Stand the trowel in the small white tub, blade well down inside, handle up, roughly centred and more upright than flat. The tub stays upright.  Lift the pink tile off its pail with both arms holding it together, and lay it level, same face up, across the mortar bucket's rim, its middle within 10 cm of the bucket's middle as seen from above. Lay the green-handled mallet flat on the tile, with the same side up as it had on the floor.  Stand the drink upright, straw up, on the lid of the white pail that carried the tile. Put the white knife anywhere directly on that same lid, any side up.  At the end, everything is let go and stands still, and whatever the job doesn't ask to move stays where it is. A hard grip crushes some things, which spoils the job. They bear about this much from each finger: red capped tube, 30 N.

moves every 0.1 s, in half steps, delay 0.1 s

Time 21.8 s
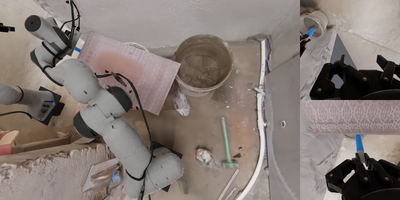C576 R334707367476594523456510411020e428639260 L270665379519589542408502538088e227619236

R473582514498490492490
R476552511501492496490
R480530510501492498490
R483514507501494498530
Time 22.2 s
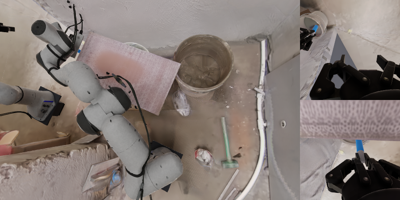C576 R333718368479596521457510410020e424649262 L270665379519589542408502538088e227619236

R486508502501494498530
R486510502501494498529
R487516497499492498521
R489520499500494500511
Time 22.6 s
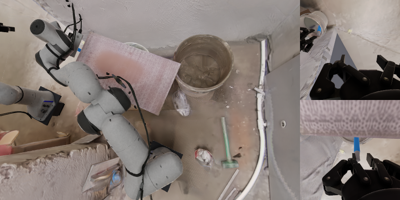C576 R332717368480596521459511410048e422652262 L270665379519589542408502538088e227619236

R490516503
R495508504
R497498505
R499492502
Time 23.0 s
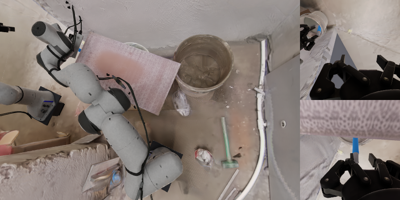C576 R331720368480596520460511409050e421654263 L270665379519589542408502538088e227619236

R498492501
R499494498
R499498498
hold
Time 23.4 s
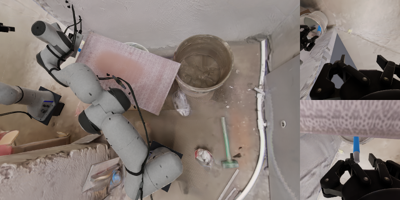C576 R331719369480596521460511409050e421654263 L270665379519589542408502538088e227619236

hold
hold
hold
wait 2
R503500497
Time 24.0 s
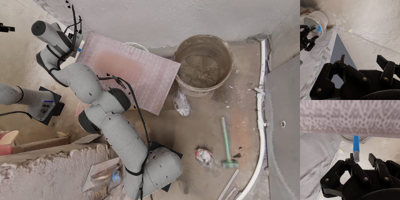C576 R330719369479595521460511409050e421654263 L270665379519589542408502538088e227619236

R503500497
R503500497
R504498499
hold
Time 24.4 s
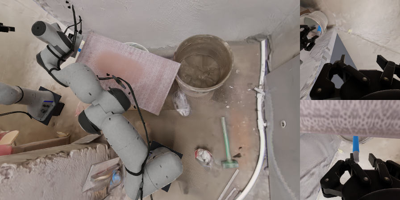C576 R331719368479596521460511409050e422654263 L270665379519589542408502538088e227619236

hold
hold
hold
hold
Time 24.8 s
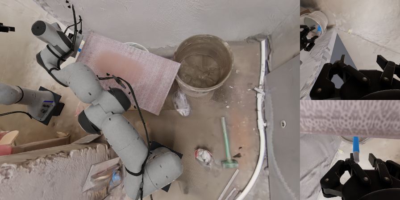C576 R331719368479596521460511409050e422653262 L270665379519589542408502538088e227619236

hold
R503482495
R506464492
R522432481500502500500
R536404471498504501500
R570396452495512504500
R598398435491520507500
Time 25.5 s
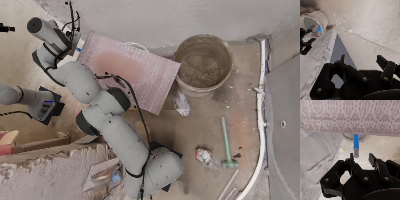C576 R334708367478595522459511409050e427642260 L270665379519589542408502538088e227619236

R632420416488530508500
R657452394482534509500
R674498365476536504500
R681550338469536502500
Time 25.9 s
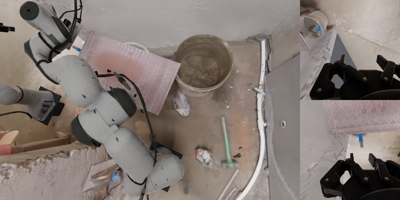C576 R351679368469591529444507417050e440619251 L270665379519589542408502538088e227619236

R682592319465536499500
R681612313460536499500
R678608318463538500500
R672576334469538502500
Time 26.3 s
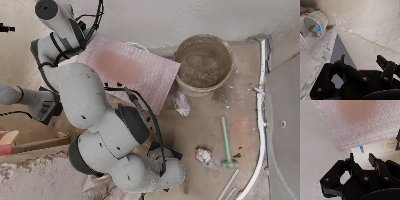C576 R373678355468592523431495427050e452603236 L270665379519589542408502538088e227619236

R660520360479540508500
R651468386489538511500
R645446395494538514500
R640444397494538514500
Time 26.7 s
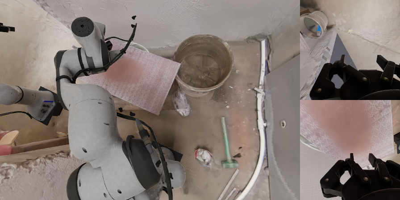C576 R403685335468593518416481448050e460594214 L270665379519589542408502538088e227619236

R636454392492538515500 L518506497495500497472
R632462391487536514500 L538512494492502492472
R627470390488538516500 L579526486483504484475
R625474391488538516500 L617538480475506476485
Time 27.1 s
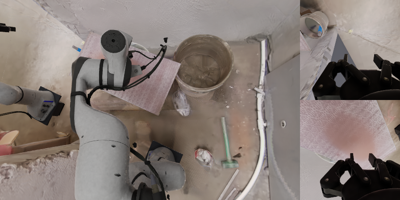C576 R424681323465591521410473467050e464592195 L272666379520589540408504539071e226618238

R621480390488542516500 L651550477467506470495
R621484390486544516500 L668556478462508467500
R617490389486544516520 L677558480459508466500
R617494389486546516520 L680558481457508466500
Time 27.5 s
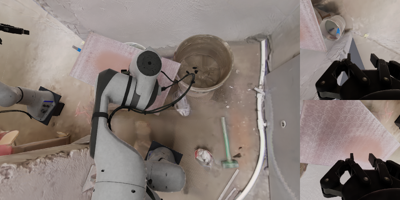C576 R446682307462589523408463491051e465595176 L293673374536590525412523541060e222612248

R615498391488546516517 L679558486457506466500
R618500393488548516507 L677556488458506468500
R610504401487544514500 L667562495463504473500
R605506409488540510500 L658566500471506477500
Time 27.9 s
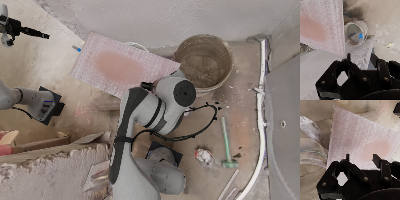C576 R466685291458586528413453516070e462601160 L319682369552585505420547537060e222601267

R579520433489532505500 L635566508479504485500
R558534453488524501500 L616564514487504491500
R532538474489514499500 L588552517495504495500
R519534495492508494500 L567540519
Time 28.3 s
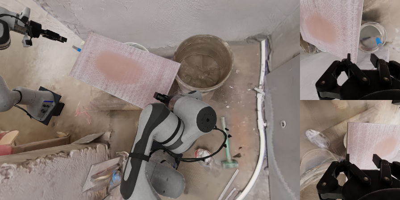C576 R476693279457584532422447533070e456606153 L340693367559581494425557532060e232594287

R517514508494504493500 L542522517
R518498514496502493500 L525506516
R517486518498502492500 L514496513
R518480520498500492500 L509492510
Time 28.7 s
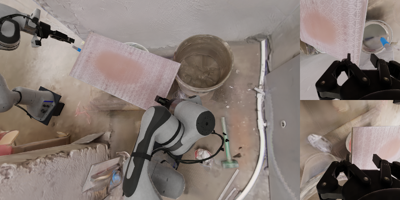C576 R476697277457585531422448535070e456606153 L344697368558581493424557532060e238593292

R518480520498500492500 L508492506
R518480520498500492500 L507492504
R516480519498500492500 L507494504
R513484515496500495500 L505496503
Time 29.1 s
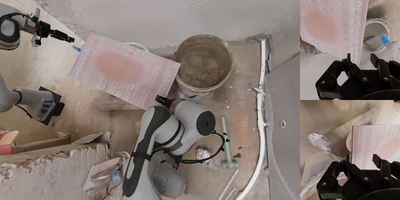C576 R478696278459585532422449535070e456606153 L344696369559580493425558533060e238593293

R507492510
R502498506
hold
hold
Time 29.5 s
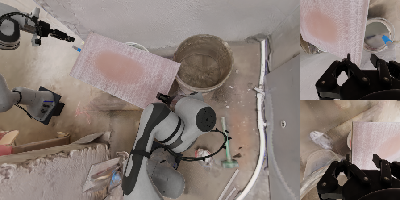C576 R479695280460586531421450535070e457605155 L345696369560580494426558533060e238593293

R499500496
R499500496
R499498496
R499498496
R499498496
R499498496
R499498496
R499498496
R499498496
R499498496
R499500496
